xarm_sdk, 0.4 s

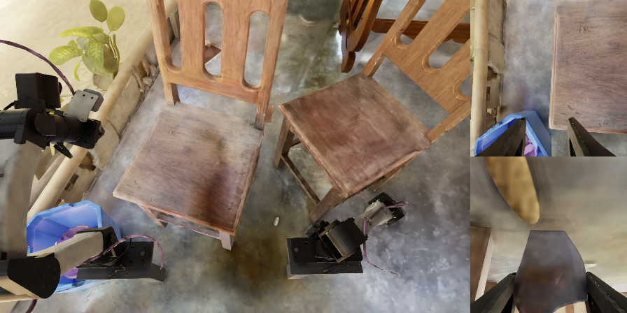R 165 -408 59, 41 42 -81, -71 70 0, 49. L 267 311 780, 53 -5 -85, -30 -95 -12, 30. Camera -134 -44 1367, 47 -1 -88, -2 -100 0
right.set_servo_cartesian([165.1, -408.2, 58.6, 179.8, 36.0, -134.9])
right.set_gripper_position(465)
left.set_servo_cartesian([266.7, 310.7, 780.1, -171.6, -31.1, -21.7])
left.set_gripper_position(289)

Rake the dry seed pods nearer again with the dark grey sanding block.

right.set_servo_cartesian([162.3, -417.1, 53.6, 178.5, 35.0, -135.0])
right.set_gripper_position(63)
left.set_servo_cartesian([266.7, 310.6, 779.9, -171.7, -31.1, -21.7])
left.set_gripper_position(284)
